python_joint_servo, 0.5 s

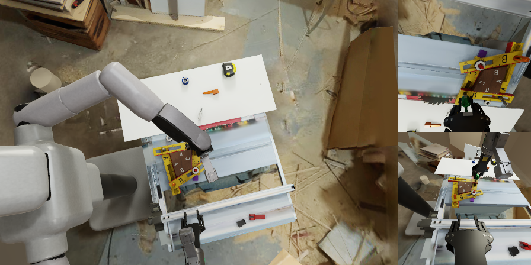R joints 80 74 -99 -91 51 -7 61, 401 -204 107, 7 79 -61, 100 -4 7, 41. L joints -102 8 124 -67 -46 58 -61, 481 76 56, -4 17 -99, -99 -17 1, 26. Camera 460 -84 1135, 4 18 -98, 97 -23 0
right.servo_j([1.397, 1.300, -1.724, -1.586, 0.890, -0.113, 1.063])
right.gripper.move(0.041)
left.servo_j([-1.782, 0.134, 2.156, -1.174, -0.810, 1.013, -1.071])
left.gripper.move(0.026)

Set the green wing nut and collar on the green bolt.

left.servo_j([-1.758, 0.118, 2.181, -1.159, -0.842, 1.000, -1.021])
left.gripper.move(0.000)
